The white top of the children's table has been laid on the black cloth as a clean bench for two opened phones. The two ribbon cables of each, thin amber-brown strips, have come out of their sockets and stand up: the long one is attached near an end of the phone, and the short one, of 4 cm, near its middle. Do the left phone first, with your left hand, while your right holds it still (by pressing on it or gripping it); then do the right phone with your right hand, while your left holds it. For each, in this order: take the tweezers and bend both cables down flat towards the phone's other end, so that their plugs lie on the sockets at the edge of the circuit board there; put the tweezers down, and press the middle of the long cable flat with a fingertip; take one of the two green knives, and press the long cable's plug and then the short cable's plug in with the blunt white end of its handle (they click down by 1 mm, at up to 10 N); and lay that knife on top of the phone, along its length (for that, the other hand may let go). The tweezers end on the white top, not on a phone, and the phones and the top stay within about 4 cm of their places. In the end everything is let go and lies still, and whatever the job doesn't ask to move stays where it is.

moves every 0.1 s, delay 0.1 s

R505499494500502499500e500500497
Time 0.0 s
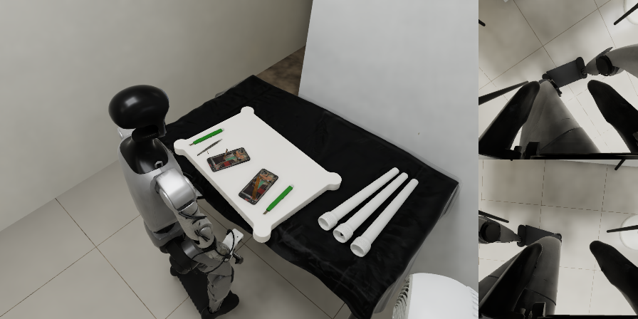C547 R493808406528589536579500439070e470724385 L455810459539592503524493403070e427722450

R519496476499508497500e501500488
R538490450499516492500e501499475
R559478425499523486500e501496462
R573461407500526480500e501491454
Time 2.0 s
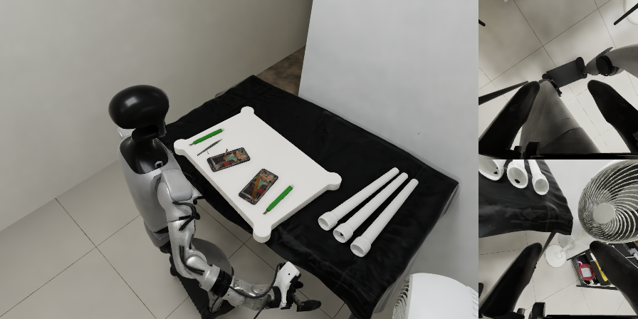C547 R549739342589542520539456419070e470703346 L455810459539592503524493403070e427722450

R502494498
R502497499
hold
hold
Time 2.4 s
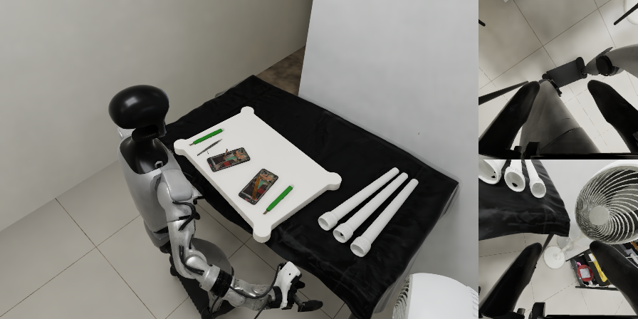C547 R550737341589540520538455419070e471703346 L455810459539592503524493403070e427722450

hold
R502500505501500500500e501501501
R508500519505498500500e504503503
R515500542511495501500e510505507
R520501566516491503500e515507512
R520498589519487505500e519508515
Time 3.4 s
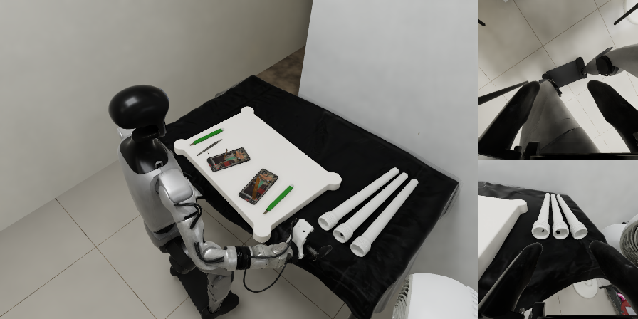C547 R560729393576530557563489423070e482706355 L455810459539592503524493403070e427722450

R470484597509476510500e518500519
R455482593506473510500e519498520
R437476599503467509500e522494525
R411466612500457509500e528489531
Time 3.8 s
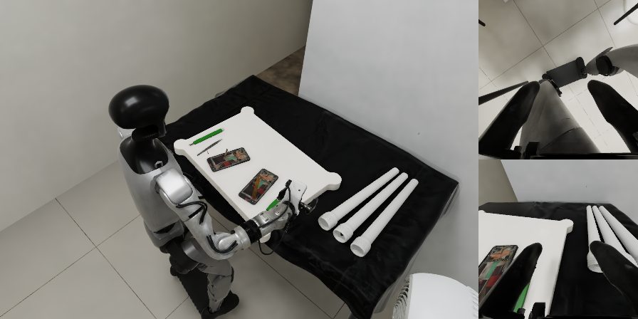C547 R550722424554531578582502442070e489705362 L455810459539592503524493403070e427722450

R395475592493456507500e525487531
R390486567488457504500e521485529
R394495543485460500500e518484526
R406502523484465497500e515484523
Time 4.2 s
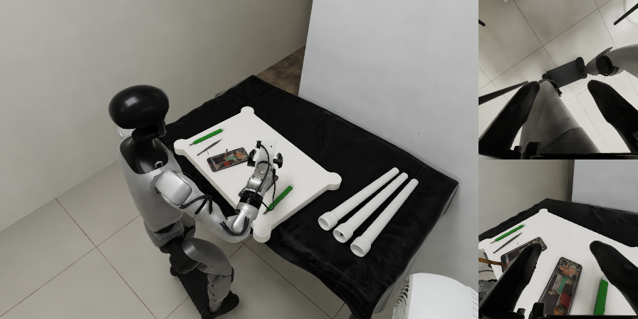C547 R518711454509538592599506488070e498700372 L455810459539592503524493403070e427722450

R423506508485471495500e511485519
R442507500487478495500e508488515
R463505498491485496500e505492511
R481502499496492498500e503496507
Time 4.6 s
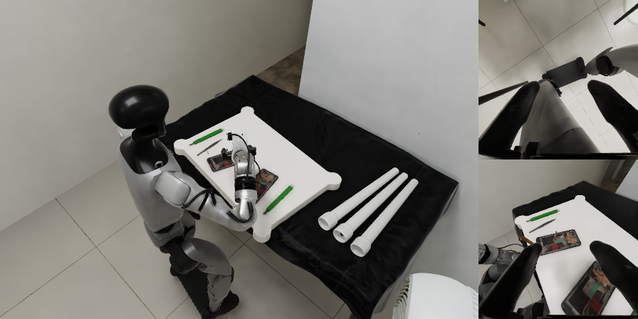C547 R494713457483553583598502519070e502695378 L455810459539592503524493403070e427722450

R492500501499496499500
R496497503
R498496503
R498496503
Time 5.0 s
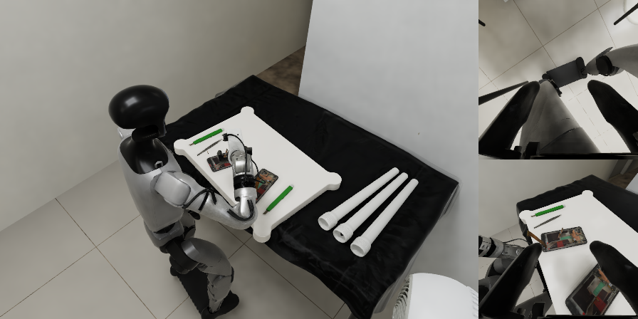C547 R492714457480556580597502523070e502695379 L455810459539592503524493403070e427722450

R498496503
R498497503
R499498502
hold
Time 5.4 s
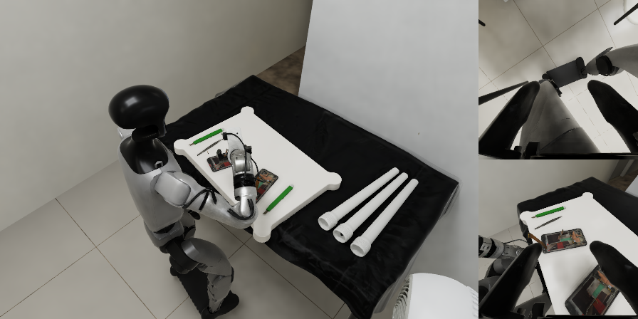C547 R491713457480555581597501524070e503694379 L455810459539592503524493403070e427722450

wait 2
L499500502500498500500e500500500
L496501508500494501500e498500501
L491501515500487502500e497500502
L485502522500480503500e495500504
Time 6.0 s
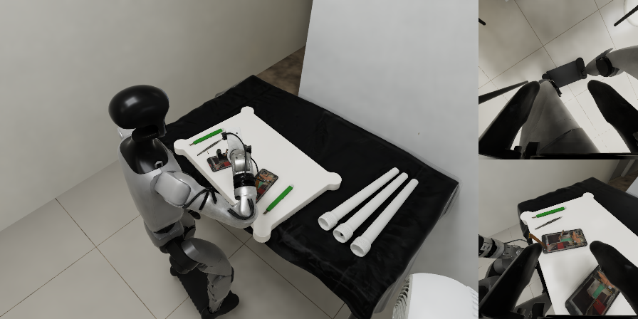C547 R491713457480555581597501524070e503694379 L454809460539592505529493404070e426722450

L478502528500474504500e493500505
L475502530499471504500e491500505
L473502529498469504500e490500505
L474501525498469503500e490500505
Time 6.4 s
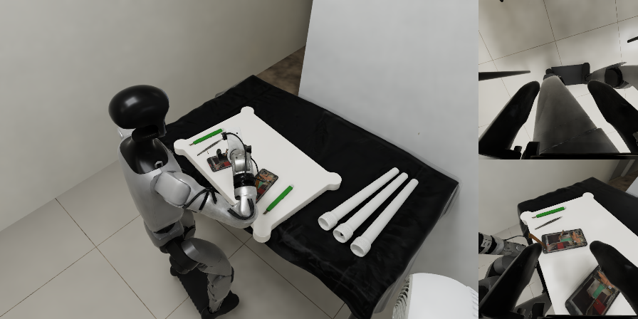C547 R491713457480555581597501524070e503694379 L446810470531594516558495418070e424722452

L475501521497469502500e491500505
L476500519497472502500e491499506
L478500516496476501500e491499506
L483499511497481501500e492499505
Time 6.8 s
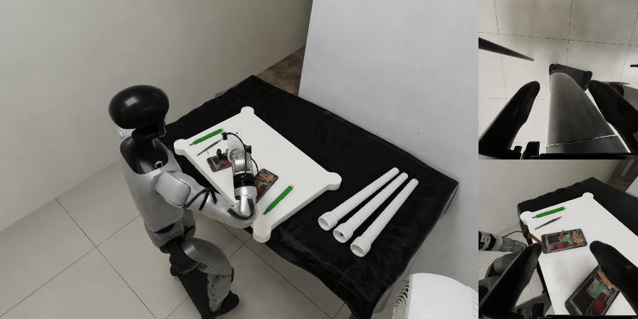C547 R491713457480555581597501524070e503694379 L440810476524595521581493441070e422722453

L488499508498487500500e494499504
L495499504499493500500e497499504
L498500503
hold
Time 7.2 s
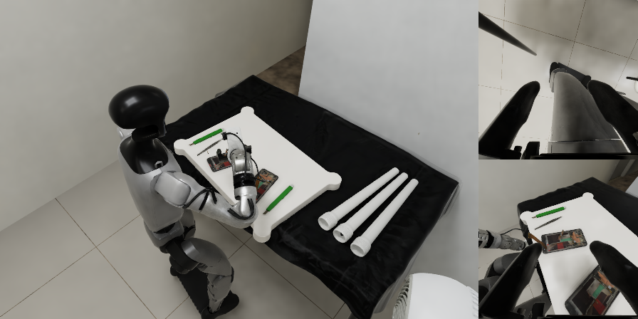C547 R491713457480555581597501524070e503694379 L437810478521595522587492451070e420722453

L497500501
L497500501
L498500502
L497500502
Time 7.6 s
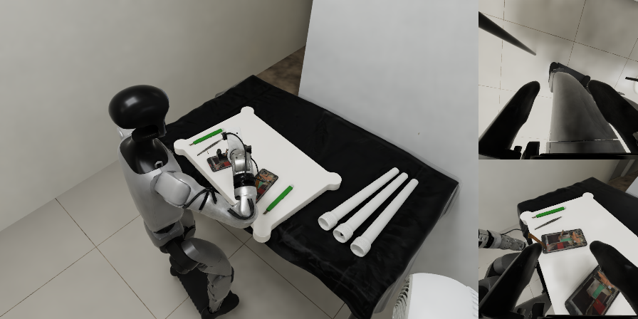C547 R491713457480555581597501524070e503694379 L437810478521595522587492452070e420722454

L497500501
hold
hold
hold
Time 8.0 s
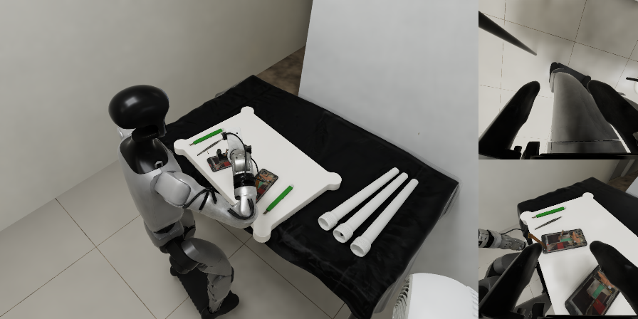C547 R491713457480555581597501524070e503694379 L437810478521595522587492452070e420722454

L494501500501503502500e499500501
L480502502503511508500e495500501
L461503506506521516500e489500502
L445502509508531524500e484499502
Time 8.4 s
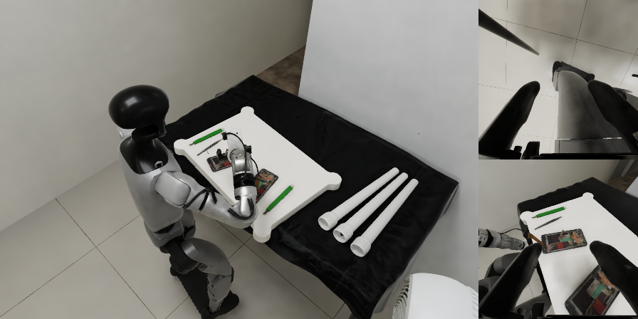C547 R491713457480555581597501524070e503694379 L430811479515596523582501443070e418722454

L435500511509539529500e481499501
L431496513509543531500e478498500
L434492514507545531500e477497500
L442490513506542528500e477496500
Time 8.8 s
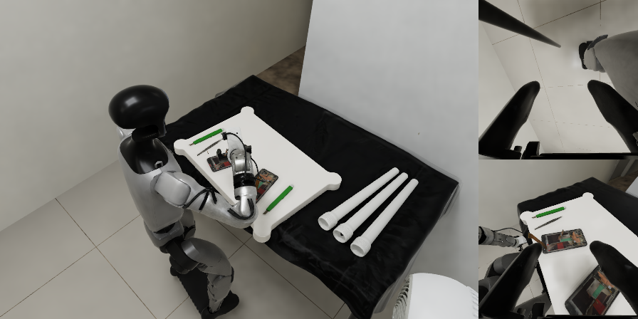C547 R491713457480555581597501524070e503694379 L407810483494595530542530415070e411721455

L456490511504535523500e482496501
L471493506502524515500e489497500
L484496503500512508500e493498500
L493499500500505504500
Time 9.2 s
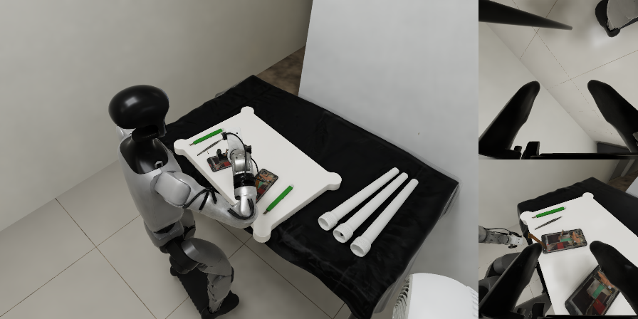C547 R491713457480555581597501524070e503694379 L396807486486592537508538408070e407721455

L495499499
L495500499
L498500500
L495500499
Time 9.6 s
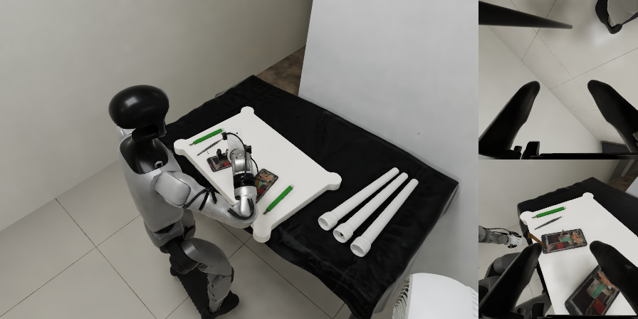C547 R491713457480555581597501524070e503694379 L396807487486592538505539408070e406720455

L497500498
hold
hold
hold
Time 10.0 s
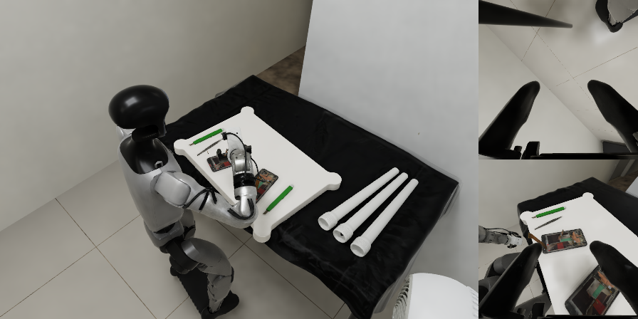C547 R491713457480555581597501524070e503694379 L396807487486592537504538408070e406720455

L498499501501499499500e496499499
L495497503503496497500e491498498
L491493507506493494500e484496497
L488487515510490491500e478494496
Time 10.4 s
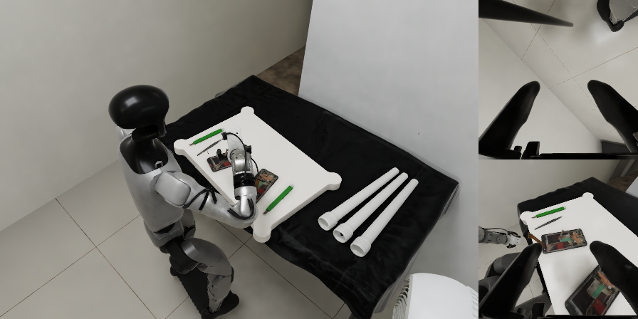C547 R491713457480555581597501524070e503694379 L394806486485591539507540408070e404720454

L483478525516487489500e472490495
L478467535521484487500e468487493
L473453546527484486500e465483492
L469437556532486487500e464478491
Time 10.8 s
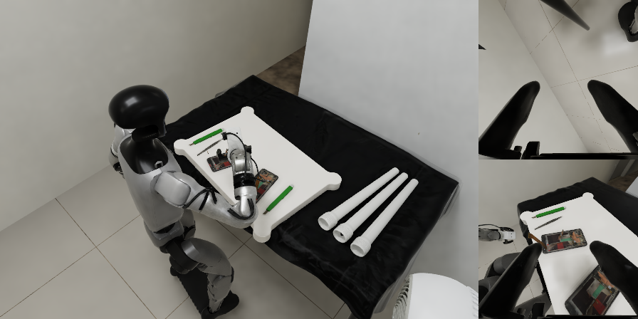C547 R491713457480555581597501524070e503694379 L385798494488584553524554419070e395716452

L467419563537488488500e464474491
L468401566540492490500e465470490
L473385565543496491500e468466491
L482373560544501492500e471464492
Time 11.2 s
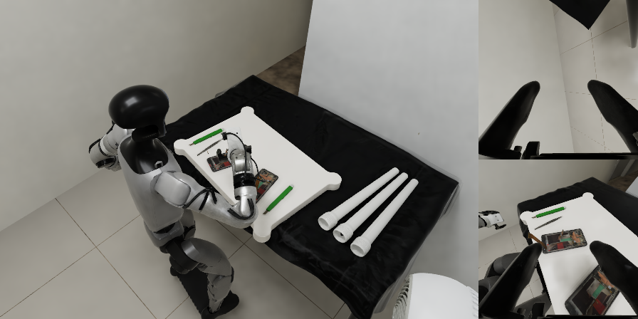C547 R491713457480555581597501524070e503694379 L371771512487558580538578450070e382707448

L494368552543505493500e476463494
L506369541540508494500e480464494
L517376531536511496500e485466496
L524389521531512496500e488469497
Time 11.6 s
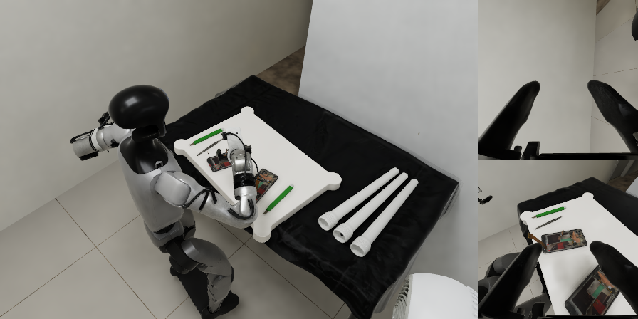C547 R491713457480555581597501524070e503694379 L368730527495518598540591485070e373695445

L527406513526512497500e492474499
L524426507521510497500e495480500
L516449504515507498500e497487500
L507469503509503498500e499493501
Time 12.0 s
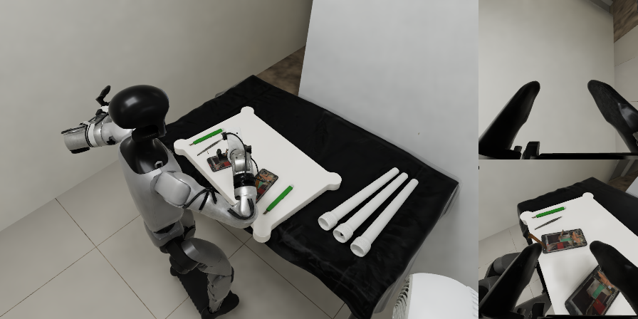C547 R491713457480555581597501524070e503694379 L376703531509492599540592503070e370686444

L501481502505501498500
L499486502504500499500
L498487501503500499500
L498488501503500499500
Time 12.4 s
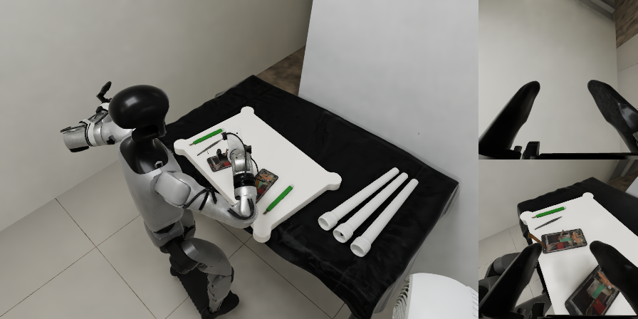C547 R491713457480555581597501524070e503694379 L378700531511489599541591506070e370685445

L498488502503499499500
L499492502
L499495501
L499498500
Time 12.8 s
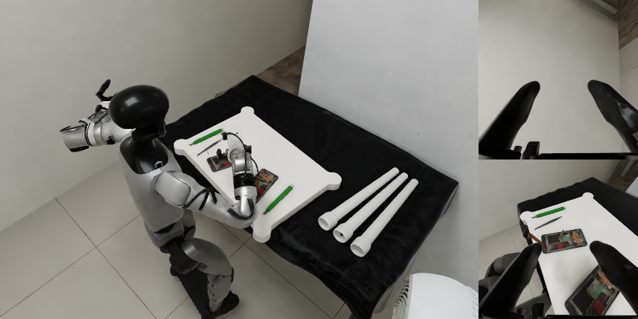C547 R491713457480555581597501524070e503694379 L378697531511487599542591508070e370685445

hold
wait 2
L502501501500500498500e500501501
L509506503500501493500e502505504
L520513505498501485500e504511508
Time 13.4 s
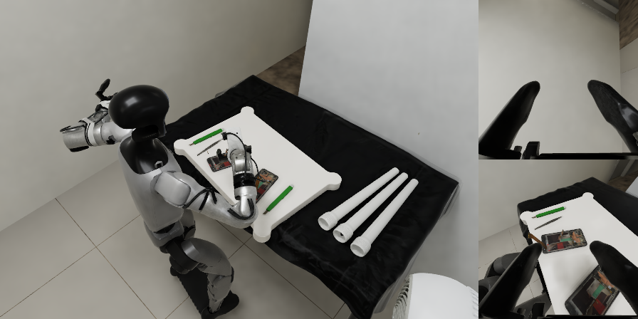C547 R491713457480555581597501524070e503694379 L378697532510486598543590508070e370685445

L533523507496502477500e506517512
L544531507493502470500e509520516
L556538507488502466500e513523521
L568543502483504465500e516523523
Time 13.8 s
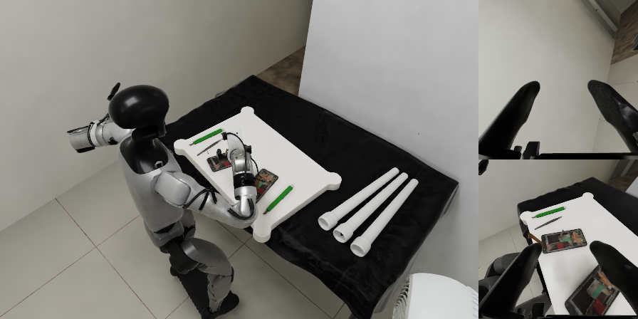C547 R491713457480555581597501524070e503694379 L389703535508486599568574505070e373691450

L580547496478506466500e520523525
L591548487474509468500e523521527
L598546476470513473500e526518528
L602542463468517479500e528514528
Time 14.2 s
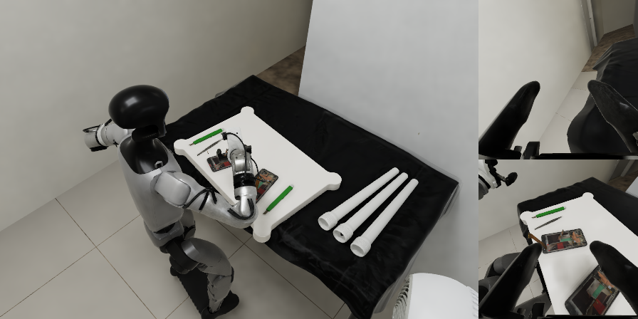C547 R491713457480555581597501524070e503694379 L417717535513506599591538486070e380699459

L600537450467520485500e529510527
L593531440469523491500e529506526
L580525433472525498500e528503524
L566519431476525502500e526500521
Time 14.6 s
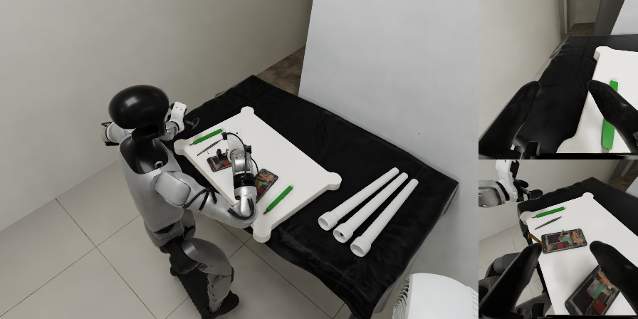C547 R491713457480555581597501524070e503694379 L451728520538535586590509457070e390703468

L551514434481524505500e523499518
L537510442485521506500e520498514
L524507454490517506500e515497511
L515504469494512504500e510498507
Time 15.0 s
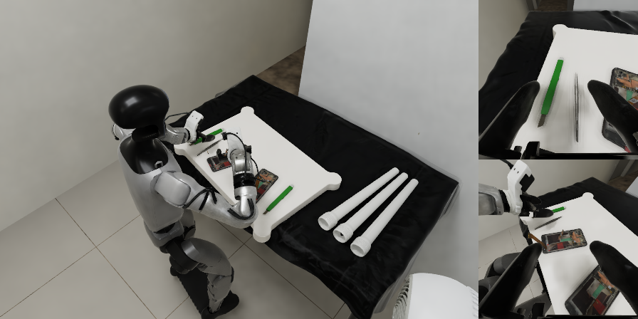C547 R491713457480555581597501524070e503694379 L468733500554554564576500435070e397702474

L508501483498507502500e506499504
L506499492500504500500
L505496496
L506496497
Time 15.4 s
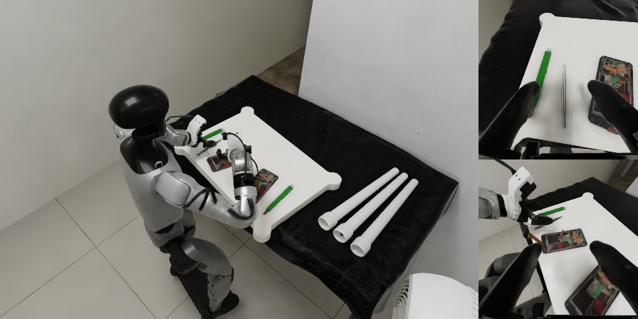C547 R491713457480555581597501524070e503694379 L469735495556559558572499431070e399702475

L506495497
L506496497
L504497497
L502498498
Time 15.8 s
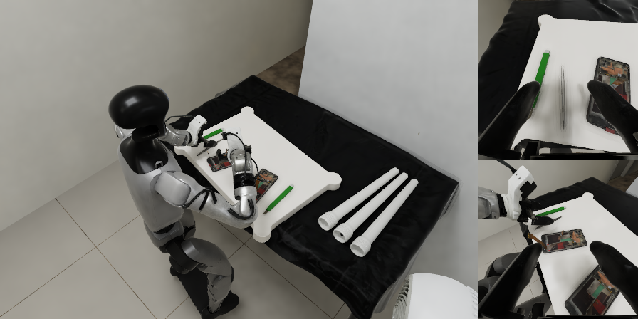C547 R491713457480555581597501524070e503694379 L470734494557558557571499430070e399702476

L502498499
L501498500
hold
hold
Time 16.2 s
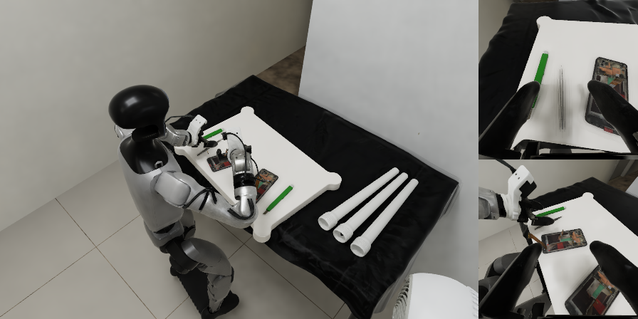C547 R491713457480555581597501524070e503694379 L471734494558558557570500429070e399702476

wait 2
R499502500500500499460 L501502501500500500462
R498503500501500499460 L501504502500500500462
R495507500502500498460 L501508503500500500476
R493509501502500497463 L502512504500500500494
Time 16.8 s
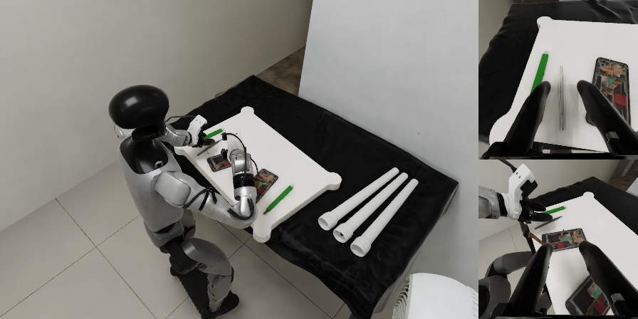C547 R490714457480555581597500524025e502695379 L471734495558557558570500429033e400702476

R491511501503500496475 L502514504
R491512501503500496493 L502516505
R491512500504500496500 L501514504
R490511501504499495500 L501512504
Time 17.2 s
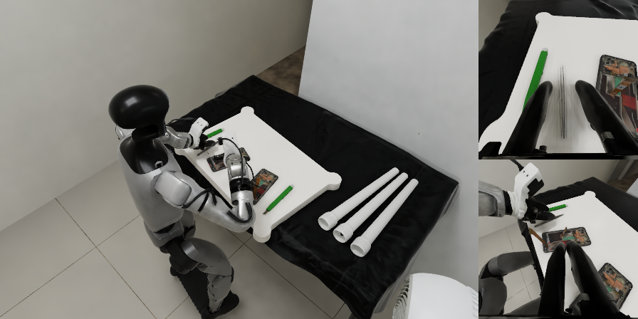C547 R488718457482554582597497523000e501698378 L472738496558557558570500429032e400704475

R489511501505499495500 L501508502
R489511501505499495500 L500507501
R489511501504499495500 L500506500
R489510501504499495500 L500506500
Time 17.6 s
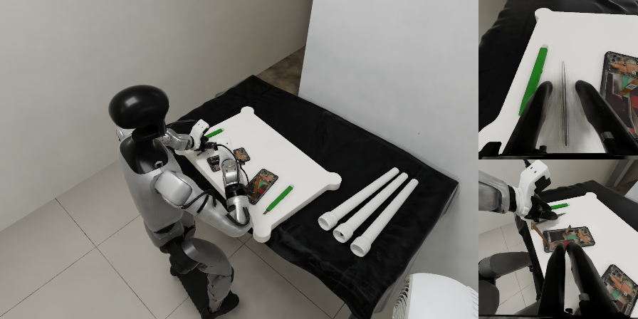C547 R485722457484552584597491523000e498702376 L472741496558557558571500429032e401705474

R488511501504499495500 L500506500
R487511500505499495500 L499506500
R487510501505499495500 L499506500
R488509501504499495500 L499506499
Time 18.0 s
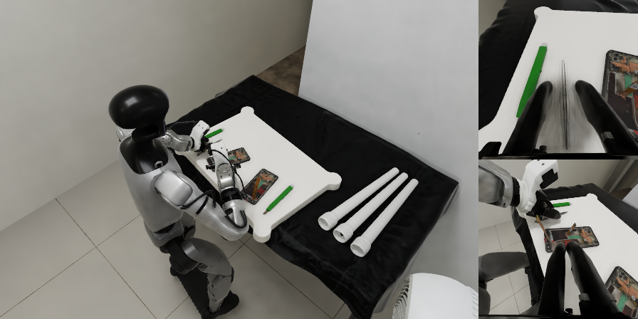C547 R482727457488549587596484523000e496705375 L472742497558557558570500429032e401706474

R490506501503499497500 L499505499
R490506500503499497500 L499504499
R490507500503499497500 L499504499
R490507500503499497500 L499505499
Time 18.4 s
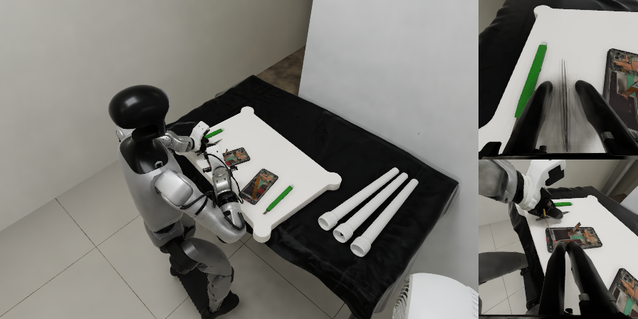C547 R480729458489547588595479523000e494707375 L472743497558557558570500429032e401706473

R491506500503499498500 L499505499
R492507500503499498500 L499506500
R493505500 L499505499
R493505500 L499505499
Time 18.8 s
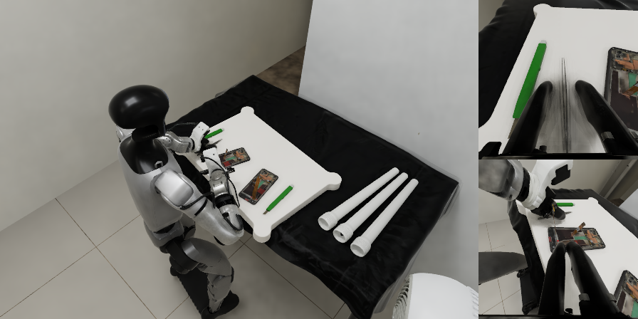C547 R478732458490544589594475523000e493709374 L472744497558557558571500429032e401707473

R493504500501500499500 L499505499
R493505500501500499500 L499505499
R493505500502499498500 L498505499
R494504499 L498505499
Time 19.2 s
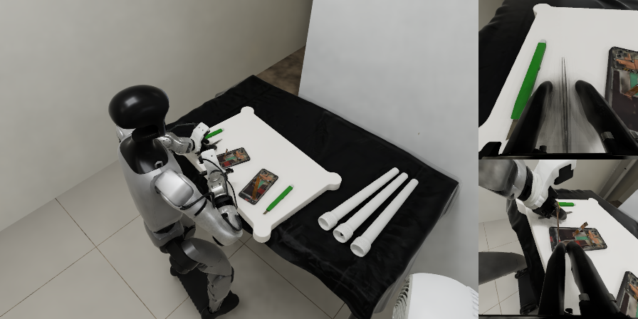C547 R477733458491543590594473522000e492709374 L472744497559556558571500429032e401707473

R494503500 L498505499
R494503500 L498505498
R494503499 L498505498
R494503499501500500500 L498505498
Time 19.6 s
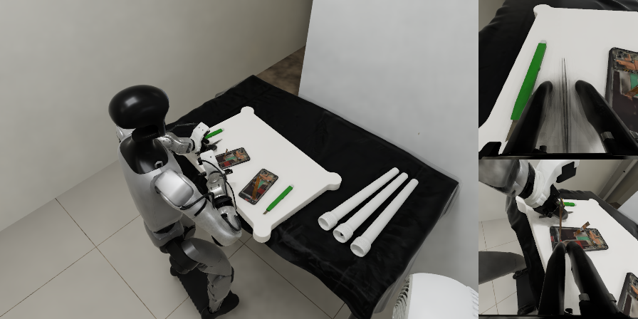C547 R476734458491543590593472522000e491710374 L472744497559556558571500429032e401707473

R493503499 L498505498
R494502500 L498504498
R494502500501499499500 L498504498
R494503500 L498504498
